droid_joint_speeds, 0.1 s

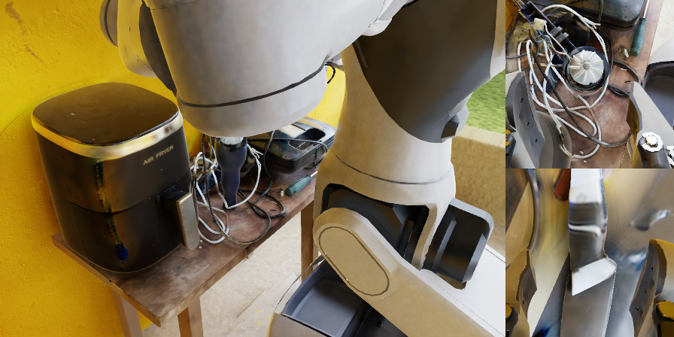R joints -96 -70 90 -113 -67 -14 67, 448 -230 152, 62 25 -74, 38 -93 0, 62. L joints 148 -12 -133 -130 22 -41 -19, 304 187 375, 26 -81 -53, -95 -30 -1, 56. Camera -204 737 619, 52 -68 -52, -80 -61 0

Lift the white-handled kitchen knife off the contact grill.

[0.02, 0.02, -0.01, 0.13, -0.01, -0.06, -0.10, 0.55, 0.00, 0.00, 0.00, 0.00, 0.00, 0.00, 0.00, 0.56]
